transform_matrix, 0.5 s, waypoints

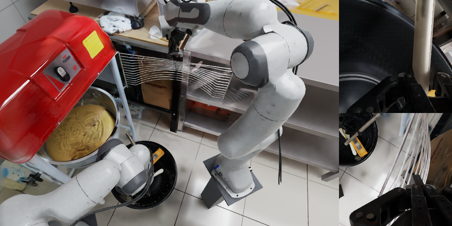R 574 -316 918, 9 30 -95, 97 -25 1, 0. L 379 -11 300, 67 -51 -54, -10 -79 61, 24. Camera -186 27 1598, 51 -23 -83, -41 -91 0
right matrix: 0.239 0.967 0.085 0.574 0.920 -0.254 0.298 -0.316 0.310 0.007 -0.951 0.918; gripper: 0.000
left matrix: 0.732 -0.105 0.673 0.379 0.352 -0.787 -0.506 -0.011 0.583 0.608 -0.540 0.300; gripper: 0.024

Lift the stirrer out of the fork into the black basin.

right matrix: 0.238 0.967 0.085 0.574 0.920 -0.253 0.298 -0.316 0.310 0.007 -0.951 0.918
left matrix: 0.741 -0.095 0.665 0.381 0.358 -0.781 -0.511 -0.011 0.568 0.617 -0.545 0.290; gripper: 0.000
